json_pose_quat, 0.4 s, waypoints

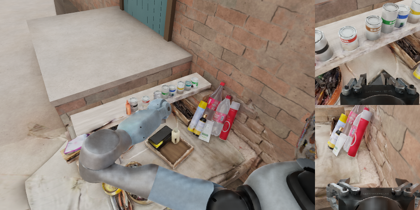R 303 -334 232, 79 21 -58, 26 -97 0, 104. L 593 325 310, 63 -4 -78, -5 -100 1, 34. Camera -143 393 1099, 72 -7 -69, -8 -100 1
{"right": {"position": [0.303, -0.334, 0.232], "rotation": [0.059, -0.882, -0.116, -0.453], "gripper": 0.104}, "left": {"position": [0.593, 0.325, 0.310], "rotation": [0.011, 0.942, -0.022, 0.334], "gripper": 0.034}}

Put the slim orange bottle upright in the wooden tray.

{"left": {"position": [0.605, 0.477, 0.398], "rotation": [0.060, 0.925, -0.173, 0.334]}}
